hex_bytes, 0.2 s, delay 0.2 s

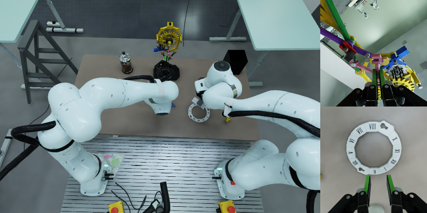R 277 967 516, 0 100 1, -80 -1 60, 34. L 44 817 718, 7 -11 99, -83 -56 0, 7. Camera 1050, 1 90 44, 100 -1 0

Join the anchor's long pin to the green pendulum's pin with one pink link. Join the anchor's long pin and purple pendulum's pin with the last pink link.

8008008008008008009D97FA80081B800800800FEA
